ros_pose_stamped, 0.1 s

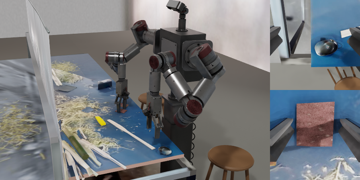R 284 -137 11, 2 1 -100, 73 68 2, 62. L 320 461 139, 0 -3 -100, 0 -100 3, 82. Camera 851 1678 841, -32 -88 -34, -94 34 0
right_pose: {position: {x: 0.2844, y: -0.1374, z: 0.0110}, orientation: {x: 0.401, y: 0.916, z: 0.009, w: 0.009}}
right_gripper: {position: 0.0623}
left_pose: {position: {x: 0.3200, y: 0.4606, z: 0.1394}, orientation: {x: 1.000, y: -0.002, z: 0.001, w: 0.013}}
left_gripper: {position: 0.0824}

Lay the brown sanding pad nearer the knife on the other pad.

right_pose: {position: {x: 0.2832, y: -0.1369, z: 0.0088}, orientation: {x: 0.403, y: 0.915, z: 0.007, w: 0.005}}
right_gripper: {position: 0.0628}
left_pose: {position: {x: 0.3199, y: 0.4609, z: 0.1394}, orientation: {x: 1.000, y: -0.002, z: 0.001, w: 0.012}}
